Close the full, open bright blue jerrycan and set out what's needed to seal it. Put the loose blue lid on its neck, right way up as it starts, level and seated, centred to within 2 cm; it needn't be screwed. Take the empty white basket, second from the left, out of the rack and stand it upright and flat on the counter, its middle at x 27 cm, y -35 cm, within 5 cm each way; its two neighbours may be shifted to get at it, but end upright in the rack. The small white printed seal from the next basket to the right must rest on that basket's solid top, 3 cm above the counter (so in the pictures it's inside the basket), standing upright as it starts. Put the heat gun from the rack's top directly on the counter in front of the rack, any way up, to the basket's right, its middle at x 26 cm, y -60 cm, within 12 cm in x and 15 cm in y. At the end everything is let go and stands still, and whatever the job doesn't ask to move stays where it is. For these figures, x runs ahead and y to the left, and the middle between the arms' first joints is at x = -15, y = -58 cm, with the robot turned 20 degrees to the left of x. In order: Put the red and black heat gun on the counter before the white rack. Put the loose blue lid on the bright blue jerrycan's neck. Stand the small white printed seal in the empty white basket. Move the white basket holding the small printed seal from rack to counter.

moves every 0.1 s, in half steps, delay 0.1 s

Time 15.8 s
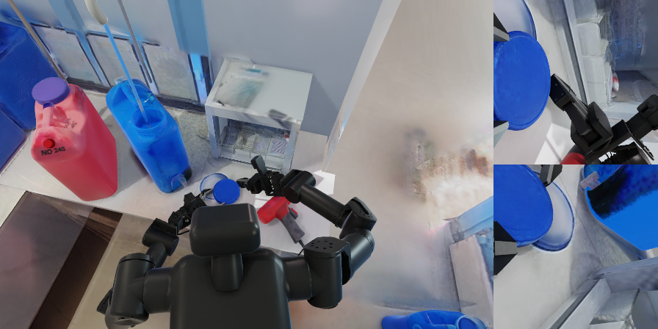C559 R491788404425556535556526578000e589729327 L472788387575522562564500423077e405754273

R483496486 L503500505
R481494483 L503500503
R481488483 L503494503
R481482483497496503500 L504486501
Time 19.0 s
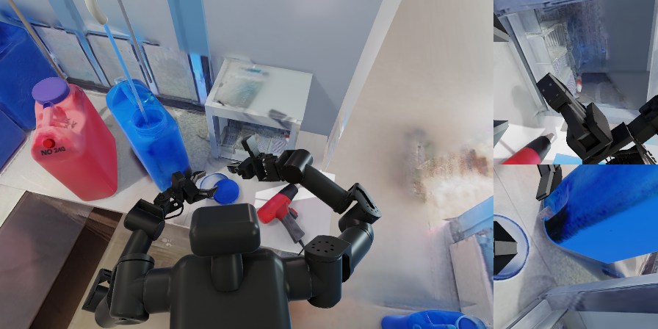C559 R482749403425557534557528577000e588721335 L466749390577523559561498421077e394748278

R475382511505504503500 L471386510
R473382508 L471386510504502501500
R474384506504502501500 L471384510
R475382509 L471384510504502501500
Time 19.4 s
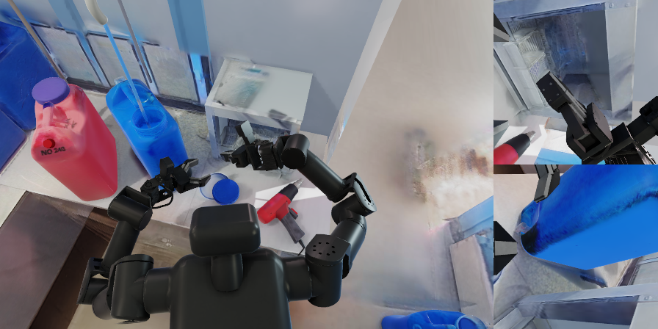C559 R477725404426556537559528576000e581715344 L461726391578523558560498420077e390743289

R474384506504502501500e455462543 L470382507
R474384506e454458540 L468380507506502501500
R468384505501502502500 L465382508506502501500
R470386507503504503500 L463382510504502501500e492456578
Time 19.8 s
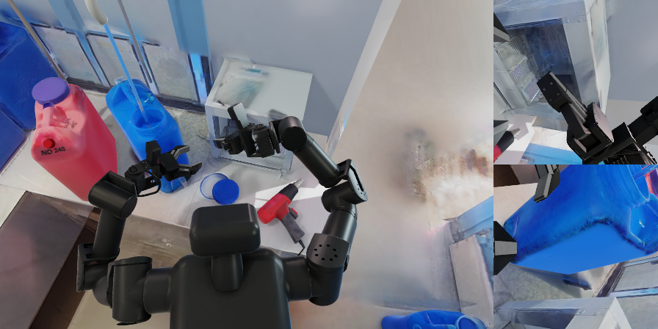C559 R472706404426556538560527575000e574706350 L456707391580523556558499418077e387738300

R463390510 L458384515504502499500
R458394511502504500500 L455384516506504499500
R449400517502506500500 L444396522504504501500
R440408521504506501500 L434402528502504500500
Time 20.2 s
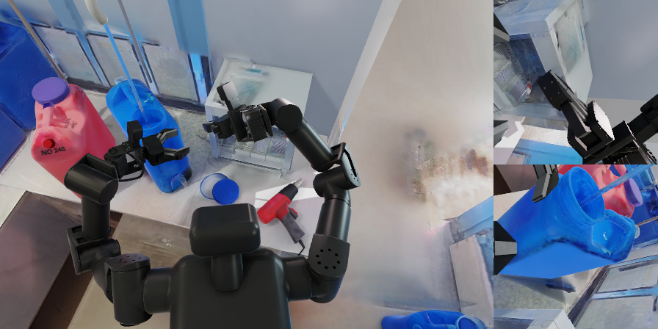C559 R464686407427555541562527573000e564693357 L448687394581523554555500417077e383727311

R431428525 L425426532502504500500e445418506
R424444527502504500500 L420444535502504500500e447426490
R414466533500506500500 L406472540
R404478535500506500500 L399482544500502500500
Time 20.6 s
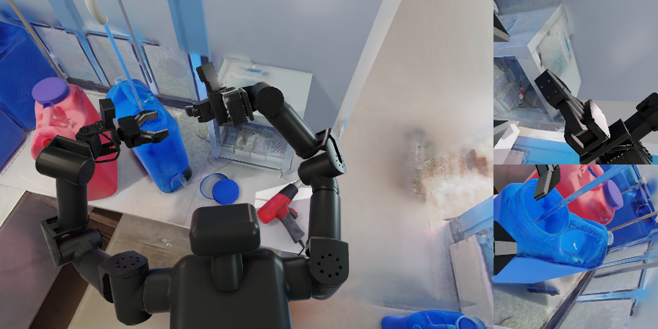C559 R449675413429554544565527571000e550681359 L433675400583522551552501414077e375713313

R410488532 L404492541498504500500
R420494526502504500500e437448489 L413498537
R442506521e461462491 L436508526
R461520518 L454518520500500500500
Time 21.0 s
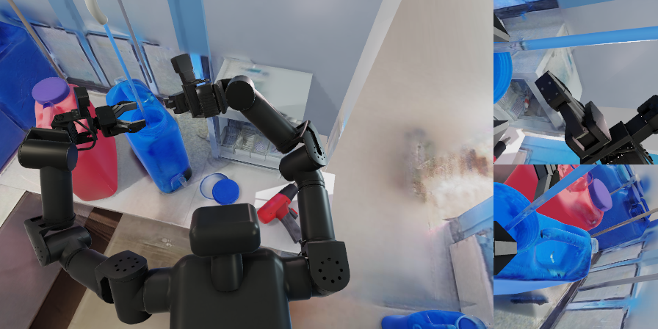C559 R433674418429554546566528570000e538674358 L416675407584522549550500413077e371707312

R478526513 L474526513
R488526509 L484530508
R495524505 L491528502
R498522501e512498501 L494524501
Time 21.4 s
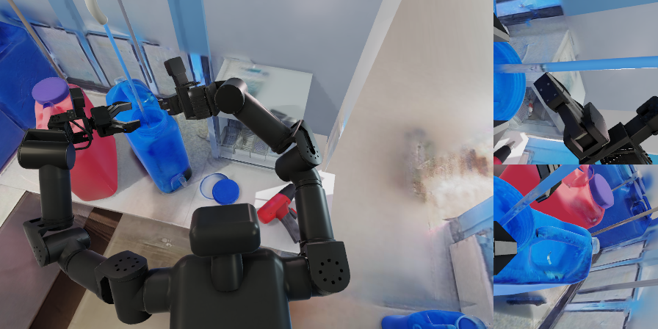C559 R430679420430554547567527570000e535673358 L413680409585522548549500413077e371707311

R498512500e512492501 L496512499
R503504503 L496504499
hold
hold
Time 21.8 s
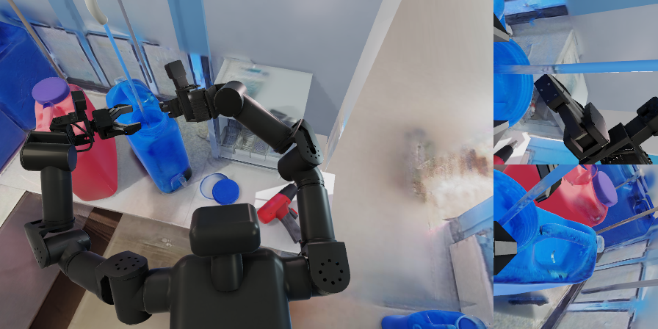C559 R430681420430554546567527570000e537673358 L413682409585522548549500413077e371708310

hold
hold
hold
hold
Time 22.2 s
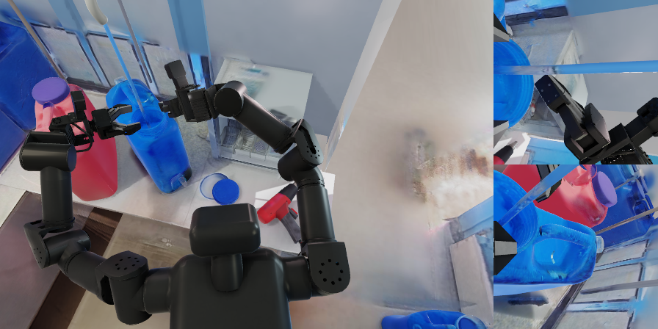C559 R430681420430554547567527570000e537672358 L412682409585522548550500413077e371708310

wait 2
R505488497 L505488497
R509476496 L509474496
R523462491 L523460489
R534458485 L537456484
R563474476500498500500 L566472470502498500500
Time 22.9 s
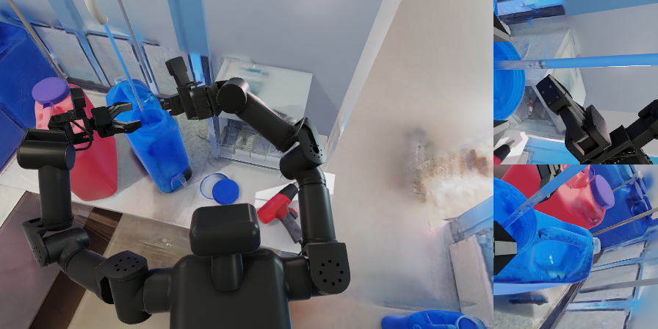C559 R434675418430554546567527569000e542671358 L416676407584523549550499413077e371708311

R586490467500496500500e594510503 L591486462502496500500
R607514465500494500500e615528500 L612512450500496500500
R615530463500494498500 L617526447
R605560463498494500500 L608556449500498498500
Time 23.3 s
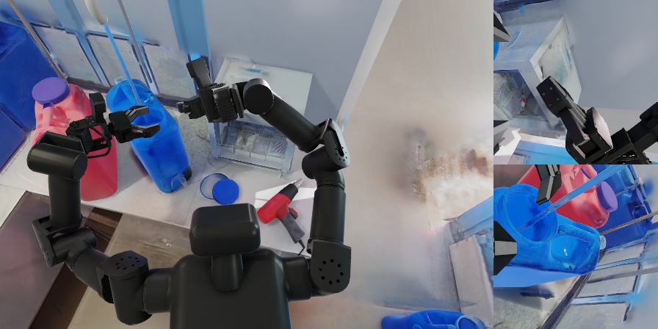C559 R453675410428554543564527572000e559676358 L436677399582523553554500416077e376715312

R592582468498494500500 L594578456500496498500
R575616478499494498500 L576610464498496500500
R568632489499494498500 L562628471498496500500
R559646493496496499500e556600462 L548644478
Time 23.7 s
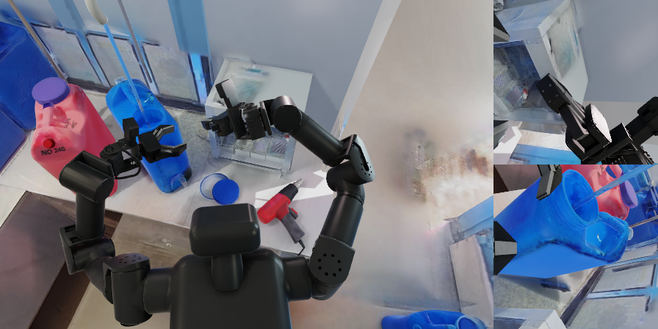C559 R471698406426554540560525576000e578692351 L452697393579521558559503419077e383732303

R555648501496498499500e549600456 L542652479494498499500
R549650499496496501500 L536656480492498498506
R549648503 L532656479492500498506
R547648503496498499500 L528656476492500498507
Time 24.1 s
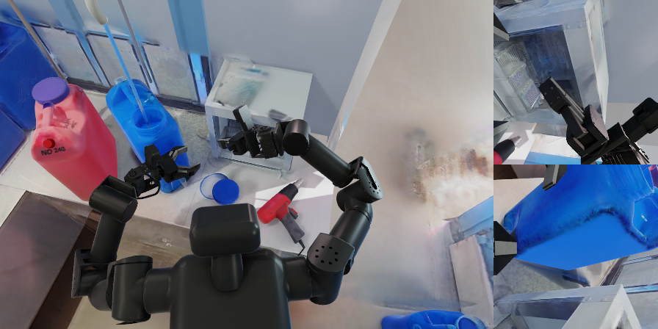C559 R479722407425554539558526577000e587706344 L457721391578521559560503420081e387742287

R545650500495496497500 L526658477492498498500
R546652498495496497500 L528656476492498498505
R546650498e513560452 L528654476494498499500
R545652494e505564452 L528652476494498499500
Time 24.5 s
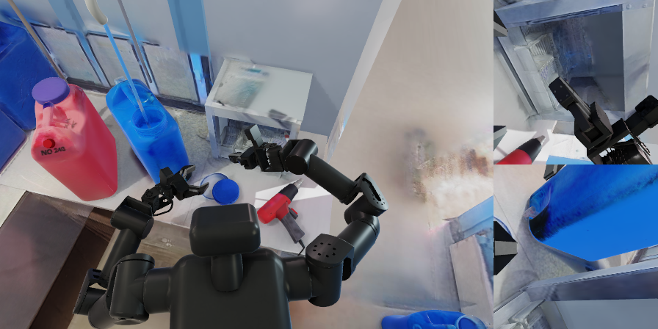C559 R489753408425555536556525579000e592717334 L462753387576521561562503422087e393747273

R539650493494498501500 L530652476494498499500
R531634489 L529634480494498499500
R527620490 L526616484494498499500
R514582491 L519578490
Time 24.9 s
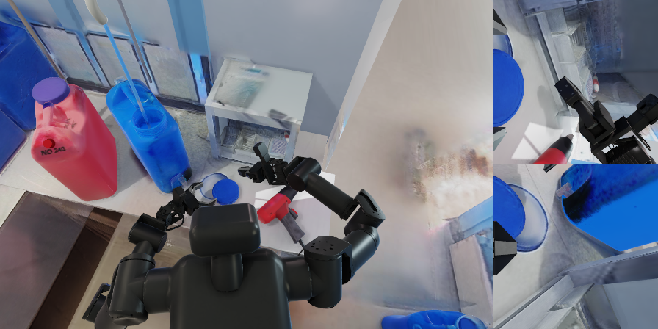C559 R495777407424555534555527579000e592724329 L466777384575522562563501422087e399750269

R510556492499498498500 L514552493
R505526497 L507522497
R503512497e496512493 L504510499
R500504498e496510493
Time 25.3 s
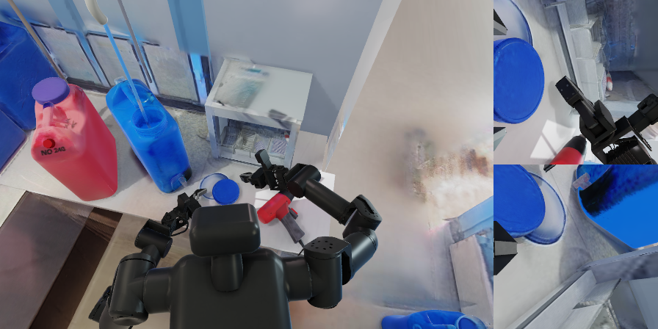C559 R496781407424556534555526579000e592726327 L467782383575523562563500423087e401752268

hold
hold
hold
hold
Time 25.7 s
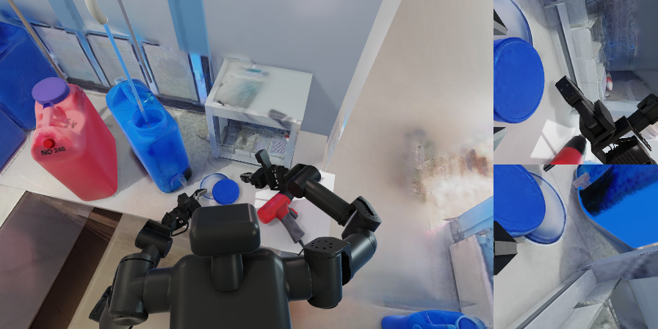C559 R496781407424556534555527579000e591727327 L468782383575523562563500423087e401752269

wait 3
R493510496 L505508505
R486520491 L508518508
R482528488 L514524511500500500492
R481530485 L515526514500500500492
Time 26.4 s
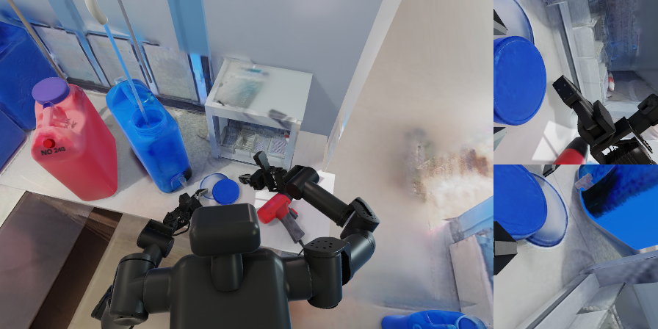C559 R493784405424556533555527579000e590729326 L469785385575523562563500423086e403753270

R482520488 L515516514500500498490
R482510488 L515506514500500498495
R486502491 L512500509
R482498488 L507500506
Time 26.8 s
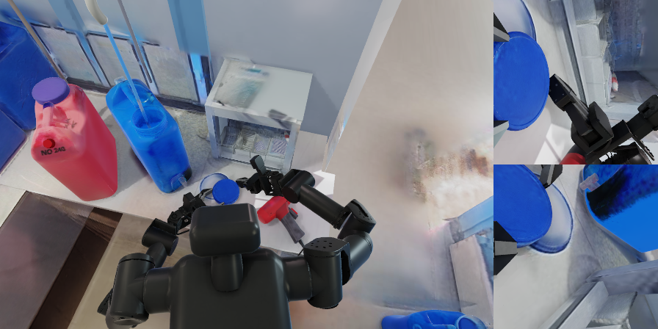C559 R491787404425556535556526579000e588731326 L472787387575522562564500423077e406754273

R485496486 L505500503
R483496486 L506500501
R483490484 L504492501
R483484484 L504486499
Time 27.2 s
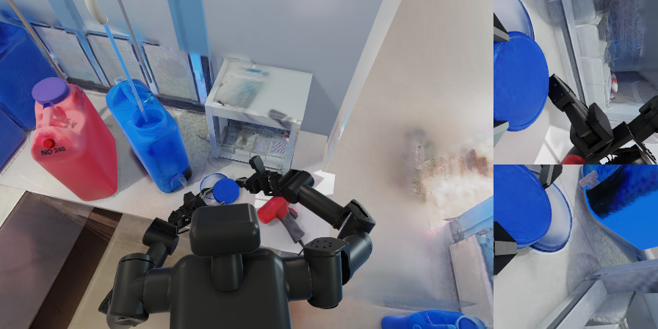C559 R491787404426557536557525578000e589730326 L472787388575522562564500423078e406754273

R483470484497496505500 L504472499
R483460486497496505500 L504458501
R482462488 L504460501
R483468486 L504466501
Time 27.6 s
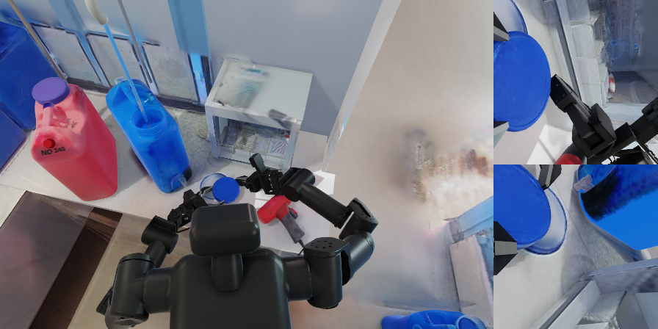C559 R491781404426557536557525578000e590729326 L472782388575523562564500423078e404753273

R483482486 L504480499
R483490486 L504488499
R483494484 L502492499
R483494484 L502492499
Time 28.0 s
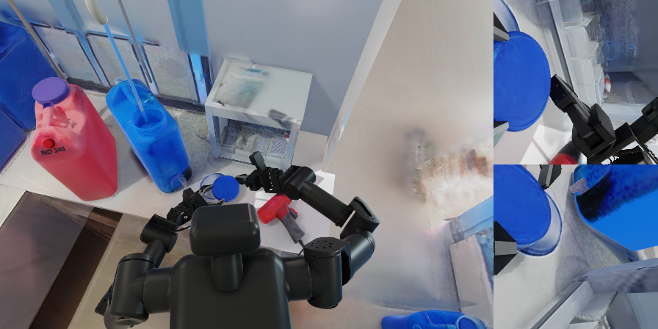C559 R491780404426557536557525578000e590728327 L472781388575523562564500423078e403753273

R483494484 L504492499
R483496486 L504494499
R483496486 L504494499
R483496486 L504494499
R483496486 L504494499
R483496486 L504494499
R483496486 L504494499
R483496486 L504494499
R483496486 L504494499
R481488485 L502486499
R479482485 L500480500
R474462488 L497462503
R472450489 L493448504
R467426490499498504500 L488426506502502499500
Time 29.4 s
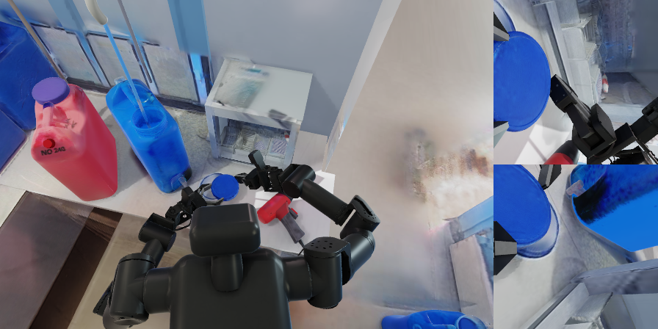C559 R489775404426557536557526578000e590727328 L471776388575523562564500423078e401752273

R465414492 L486412507
R461396493501496504500 L484394508502504499500
R461386493501496506500 L481386510
R459380492501496506500e475492529 L479380510504504501500
